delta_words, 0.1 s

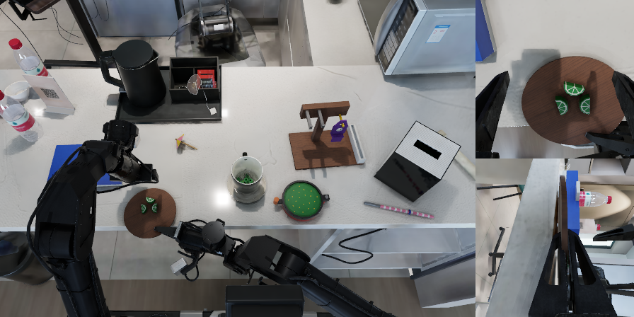R -217 908 273, -96 6 26, -6 -100 2, 4. L -273 838 399, 3 97 24, 100 -2 -2, 86. Camera 918, 0 88 48, 100 0 0

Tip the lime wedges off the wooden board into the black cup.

R right 10 up 33 away 5 cw 5 tipleft 1 close 4 L left 28 up 30 near 4 tipaway 4 ccw 1 tipright 1 close 1
